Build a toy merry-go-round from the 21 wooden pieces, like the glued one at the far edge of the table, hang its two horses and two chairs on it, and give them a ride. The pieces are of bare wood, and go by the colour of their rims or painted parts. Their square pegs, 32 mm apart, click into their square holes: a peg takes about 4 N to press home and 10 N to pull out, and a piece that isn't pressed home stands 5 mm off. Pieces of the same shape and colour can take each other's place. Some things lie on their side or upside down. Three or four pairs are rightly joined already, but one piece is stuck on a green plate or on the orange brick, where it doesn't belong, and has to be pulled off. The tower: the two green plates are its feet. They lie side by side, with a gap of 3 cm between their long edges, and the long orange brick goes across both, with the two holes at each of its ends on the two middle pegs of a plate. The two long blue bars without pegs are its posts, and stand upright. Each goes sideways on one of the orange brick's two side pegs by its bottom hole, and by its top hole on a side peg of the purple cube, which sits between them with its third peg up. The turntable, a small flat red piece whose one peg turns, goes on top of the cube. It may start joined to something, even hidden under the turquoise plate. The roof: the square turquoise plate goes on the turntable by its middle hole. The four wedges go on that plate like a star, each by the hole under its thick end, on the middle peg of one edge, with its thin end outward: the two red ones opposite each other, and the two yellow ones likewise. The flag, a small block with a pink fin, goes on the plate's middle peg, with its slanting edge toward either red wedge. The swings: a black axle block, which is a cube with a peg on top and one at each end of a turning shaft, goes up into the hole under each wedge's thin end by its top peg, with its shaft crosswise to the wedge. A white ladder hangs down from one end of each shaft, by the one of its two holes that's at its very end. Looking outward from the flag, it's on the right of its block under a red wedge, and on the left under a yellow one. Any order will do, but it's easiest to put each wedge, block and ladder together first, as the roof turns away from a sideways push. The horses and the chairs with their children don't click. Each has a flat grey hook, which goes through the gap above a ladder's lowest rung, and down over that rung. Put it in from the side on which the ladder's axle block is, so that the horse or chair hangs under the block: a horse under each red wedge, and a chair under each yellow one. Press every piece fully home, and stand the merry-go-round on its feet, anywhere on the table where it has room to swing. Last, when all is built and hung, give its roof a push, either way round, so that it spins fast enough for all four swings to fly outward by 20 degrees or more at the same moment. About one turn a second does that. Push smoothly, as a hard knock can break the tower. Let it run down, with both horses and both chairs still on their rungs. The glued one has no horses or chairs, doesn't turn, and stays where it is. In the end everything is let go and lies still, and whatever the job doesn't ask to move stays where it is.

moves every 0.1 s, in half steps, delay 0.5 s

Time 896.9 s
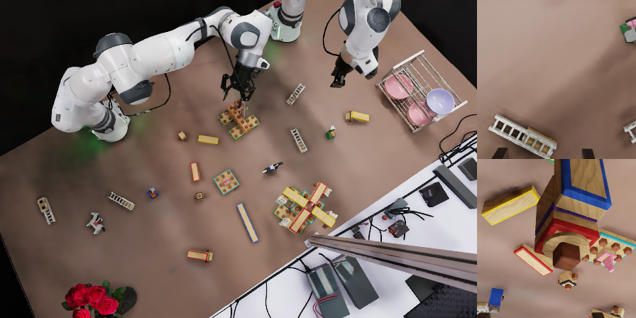C577 R488771372467571438589501454065e406700369 L594762394497600501485500401049e571663507

R490532436512538487500 L493518495496500504517
R488534436512538487500 L461526488496492509516
R487536437510538488500 L436530485493486513500
R483538435509540487500 L412534481493480517500
R482540433508542485500 L403534479492478520500
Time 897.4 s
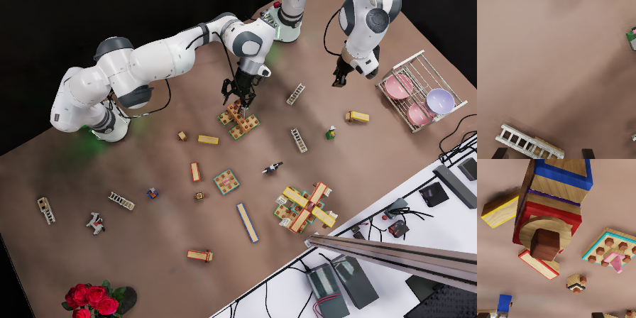C577 R488773366463574444584502446065e406700365 L596763396500600502483502401049e571663507

R479542428507544483500 L401532480492476520500
R477540422507546483500 L403532481492476520500
R473538419507546483500 L405530480492474520500
R472536418506548481500 L406530482492474520500
R472538418504548482500 L406530482492474520500
